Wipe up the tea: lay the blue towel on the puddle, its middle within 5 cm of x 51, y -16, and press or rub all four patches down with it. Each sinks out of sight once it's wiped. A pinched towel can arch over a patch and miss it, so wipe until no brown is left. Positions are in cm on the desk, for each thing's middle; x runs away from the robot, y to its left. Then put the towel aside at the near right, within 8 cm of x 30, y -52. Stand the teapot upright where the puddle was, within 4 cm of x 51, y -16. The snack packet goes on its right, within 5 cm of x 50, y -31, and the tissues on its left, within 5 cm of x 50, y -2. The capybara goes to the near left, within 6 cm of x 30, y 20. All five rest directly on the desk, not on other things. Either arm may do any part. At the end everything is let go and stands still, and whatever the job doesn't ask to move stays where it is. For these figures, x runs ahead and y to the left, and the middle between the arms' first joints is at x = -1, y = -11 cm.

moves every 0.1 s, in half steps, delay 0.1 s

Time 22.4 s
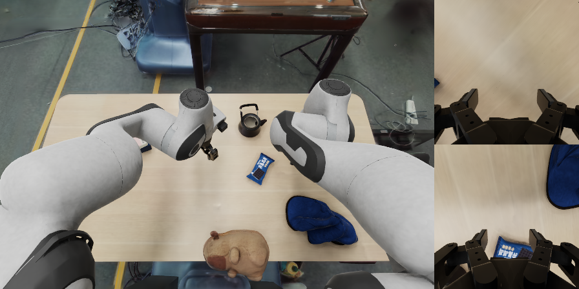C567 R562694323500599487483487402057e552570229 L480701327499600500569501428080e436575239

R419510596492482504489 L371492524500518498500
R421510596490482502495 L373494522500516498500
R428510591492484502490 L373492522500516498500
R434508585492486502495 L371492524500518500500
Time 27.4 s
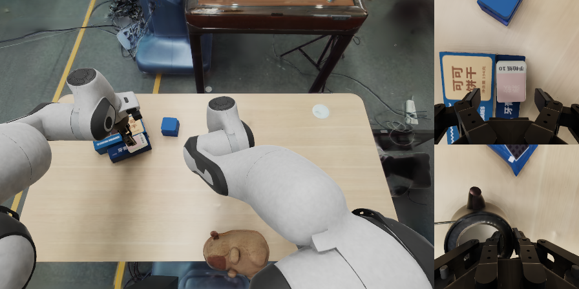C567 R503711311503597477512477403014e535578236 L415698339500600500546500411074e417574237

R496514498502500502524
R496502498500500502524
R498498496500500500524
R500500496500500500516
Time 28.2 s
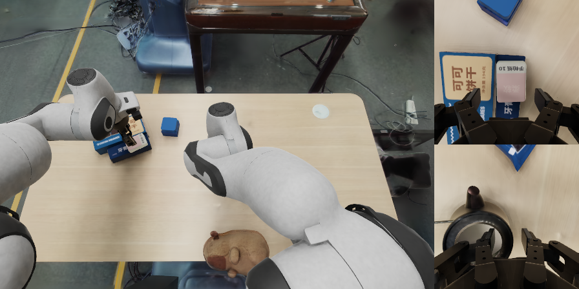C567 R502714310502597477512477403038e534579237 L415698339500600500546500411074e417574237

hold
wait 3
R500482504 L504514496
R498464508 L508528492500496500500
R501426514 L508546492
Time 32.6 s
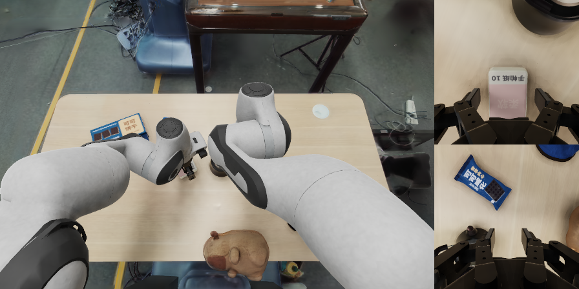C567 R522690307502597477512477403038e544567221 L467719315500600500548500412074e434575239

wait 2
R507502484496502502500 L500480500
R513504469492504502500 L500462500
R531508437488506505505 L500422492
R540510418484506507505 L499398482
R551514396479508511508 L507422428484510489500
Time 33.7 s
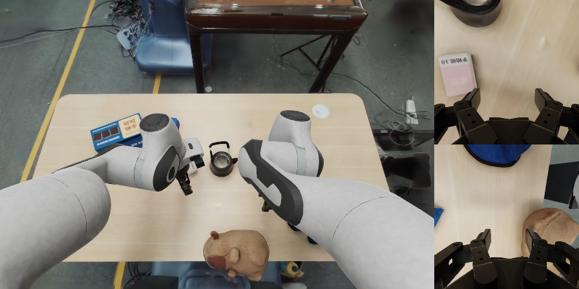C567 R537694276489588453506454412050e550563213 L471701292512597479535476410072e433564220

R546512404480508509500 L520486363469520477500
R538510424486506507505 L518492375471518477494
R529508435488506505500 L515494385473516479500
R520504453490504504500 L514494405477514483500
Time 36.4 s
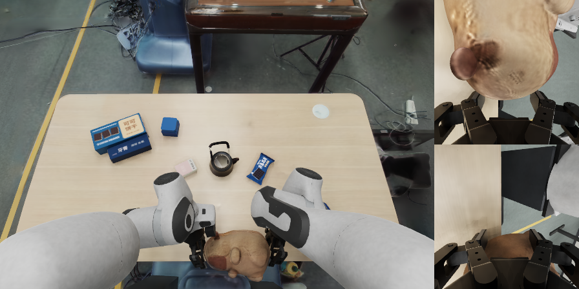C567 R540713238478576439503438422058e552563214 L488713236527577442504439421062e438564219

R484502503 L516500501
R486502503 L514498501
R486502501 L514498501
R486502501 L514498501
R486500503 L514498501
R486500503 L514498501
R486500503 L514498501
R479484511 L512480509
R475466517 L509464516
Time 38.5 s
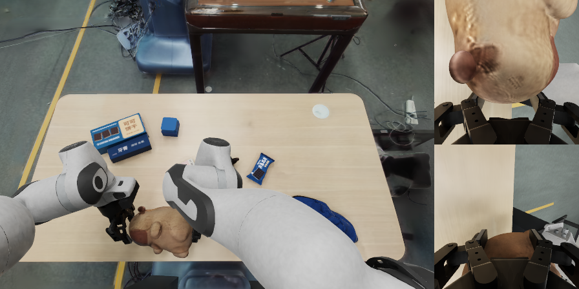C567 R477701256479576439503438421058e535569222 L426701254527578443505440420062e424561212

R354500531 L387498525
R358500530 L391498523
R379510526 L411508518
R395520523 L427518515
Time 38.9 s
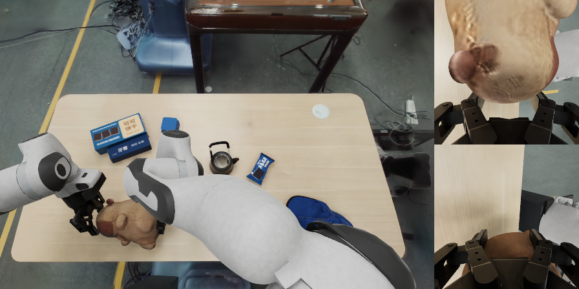C567 R450701261479576439503438421058e526577230 L400701260526578443505440420062e415565219

R425540515 L458540508
R441552511 L474552505
R462550506 L496550500
R470540505 L504538498
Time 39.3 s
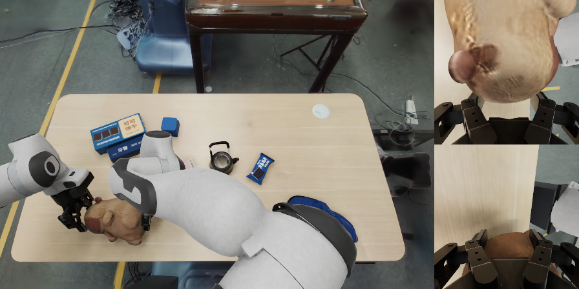C567 R439710263479576438503438422058e519586236 L389709262526578443504440420062e408570227

R476516505 L510514496
R480504505 L512502497
R480502505 L514500497
R482502503 L514500497
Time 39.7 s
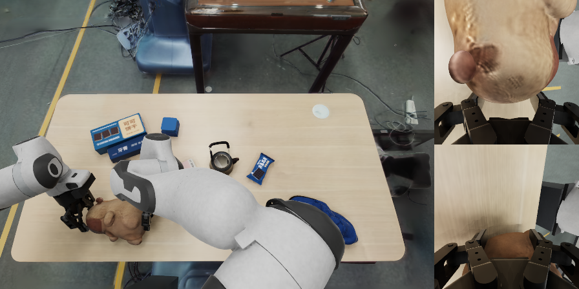C567 R438713263479576438503438422058e518588238 L388713262526578443504440420062e406572229

R482502503 L514500495
R482502503 L514500495
R482502503 L514500495
R482502503 L514500495
R500502504 L496500494
R518502505 L478502493
R539480522502500502508 L453480512
R556458537500500500508 L436458533
R546432554500500500515 L446430552496500502514
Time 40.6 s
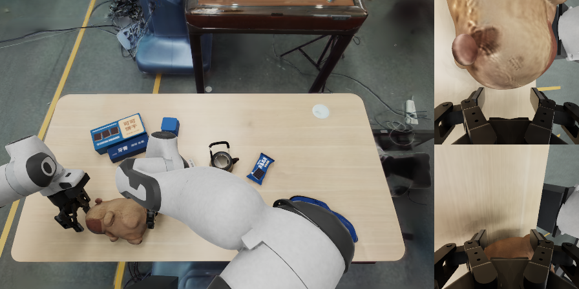C567 R443710267478577439503439421063e520586238 L382710263527577443504440420062e405572230

R529424557500498500509 L465424556496500502514
R514434551498498500513 L478434551498500500517
R514446543498500498506 L480444543498500500508
R513466531498500498508 L483462527498500500509
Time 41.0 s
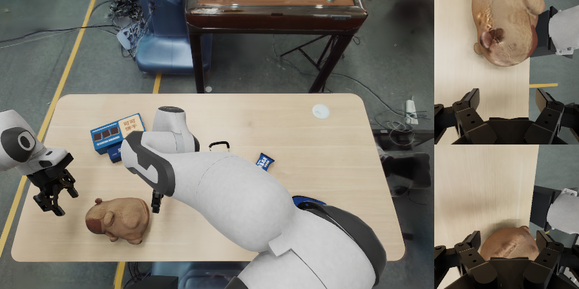C567 R449696278478577440503439421079e525582237 L375696274527577442504439421079e405573230

R509474522 L487474521
R502488508 L494490510
L496500502
R500504498 L496504498
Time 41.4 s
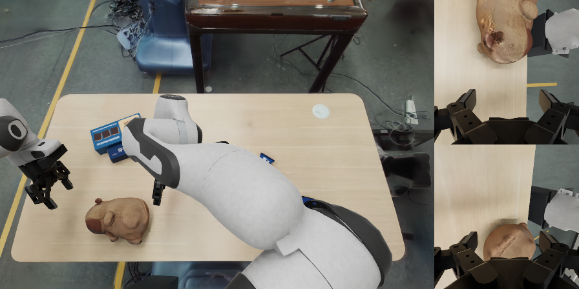C567 R451691282478576439503438421085e526582237 L373691278527577442504439421085e405573230

L496504498
L496500500
hold
hold
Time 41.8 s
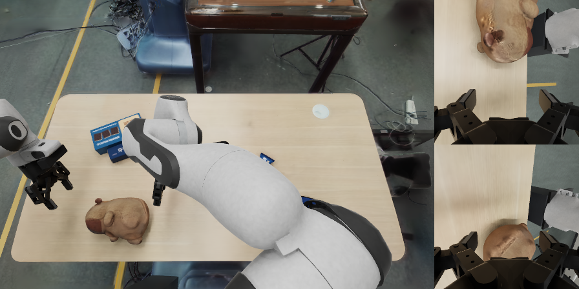C567 R451691282479576439503438421085e526582237 L373691278527577442504439421085e404573231

hold
hold
hold
hold
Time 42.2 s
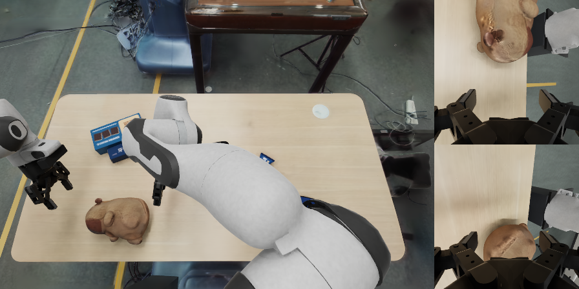C567 R451691282479576439503438421085e526582237 L373691278527577442504439421085e404573231

hold
hold
hold
hold
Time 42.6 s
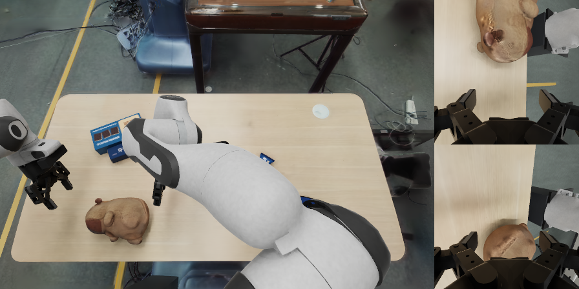C567 R451691282479576439503438422085e526583237 L373691278527577442504439421085e404573231

hold
hold
hold
hold
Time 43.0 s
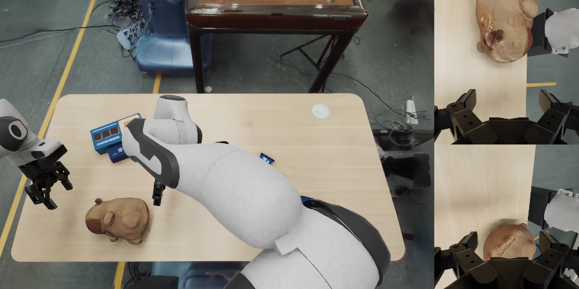C567 R451691282479576439503438422085e526583237 L373691278527577442504439421085e404573231

done
